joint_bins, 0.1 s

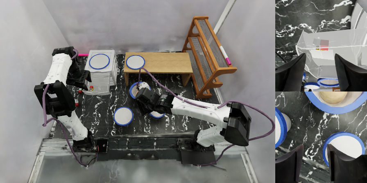R joints 63 84 62 -37 16 29, 186 -18 137, 48 31 -82, 49 -87 -4, 46. L joints 9 107 99 -82 -4 -72, 336 336 164, -2 8 -100, 99 -15 -3, 54. Camera -122 11 846, 51 2 -86, 0 -100 -2

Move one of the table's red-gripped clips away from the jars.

118 132 133 121 135 141 129 120 125 121 131 121 125 149
